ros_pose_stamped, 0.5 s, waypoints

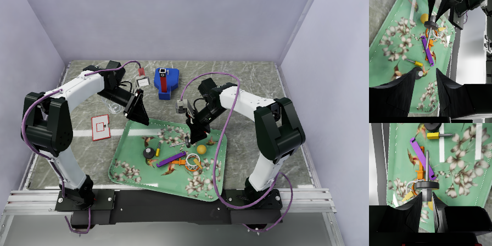R 212 -81 99, -28 68 -68, 92 -1 -39, 18. L 259 89 167, -21 -86 -47, -78 -14 61, 37. Camera -197 -38 878, 53 -2 -85, -1 -100 1
right_pose: {position: {x: 0.2124, y: -0.0808, z: 0.0985}, orientation: {x: -0.700, y: -0.591, z: -0.121, w: 0.382}}
right_gripper: {position: 0.0178}
left_pose: {position: {x: 0.2592, y: 0.0887, z: 0.1670}, orientation: {x: 0.742, y: -0.427, z: 0.146, w: 0.496}}
left_gripper: {position: 0.0371}

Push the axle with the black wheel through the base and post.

right_pose: {position: {x: 0.2306, y: -0.1306, z: 0.1236}, orientation: {x: -0.590, y: -0.667, z: -0.300, w: 0.343}}
right_gripper: {position: 0.0036}
left_pose: {position: {x: 0.3556, y: 0.0957, z: 0.1331}, orientation: {x: 0.732, y: -0.492, z: 0.252, w: 0.398}}
left_gripper: {position: 0.0375}
